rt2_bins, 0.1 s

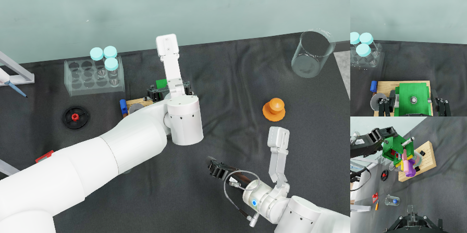R 426 -50 134, 72 51 -47, 5 -71 -70, 0. L 616 30 163, 71 7 -70, 10 -100 0, 64. Camera 86 69 1083, 44 -5 -90, -11 -99 0

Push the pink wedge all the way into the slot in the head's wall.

0 128 128 128 128 128 128 255 129 128 127 128 128 128 19
